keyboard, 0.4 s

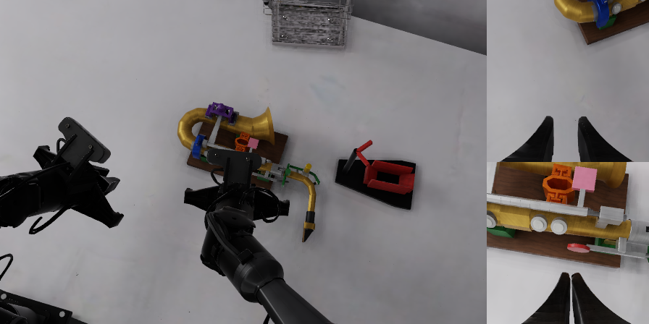R -6 832 259, 7 82 57, 99 0 -13, 0. L -215 764 251, 35 85 40, 75 0 -66, 18. Camera 899, 0 94 34, 100 0 0

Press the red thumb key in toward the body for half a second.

R> d5 f9 w11 L> x1
